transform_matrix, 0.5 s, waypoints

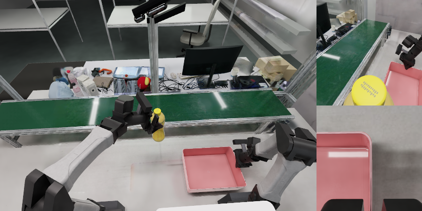R 226 -414 80, 30 5 -95, -1 -100 -5, 1. L 334 60 441, 37 -86 -36, -91 -41 2, 61. Camera -76 74 1013, 67 -3 -75, -6 -100 -1
right matrix: 0.954 -0.009 0.300 0.226 -0.024 -0.999 0.046 -0.414 0.299 -0.051 -0.953 0.080; gripper: 0.001
left matrix: 0.161 -0.914 0.372 0.334 -0.323 -0.405 -0.855 0.060 0.933 0.017 -0.361 0.441; gripper: 0.061

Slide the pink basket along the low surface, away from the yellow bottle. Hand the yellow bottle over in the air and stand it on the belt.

right matrix: 0.946 0.007 0.323 0.235 0.003 -1.000 0.012 -0.498 0.323 -0.011 -0.946 0.081; gripper: 0.000
left matrix: 0.031 -0.999 0.040 0.252 -0.361 -0.049 -0.931 -0.011 0.932 0.015 -0.362 0.433; gripper: 0.045
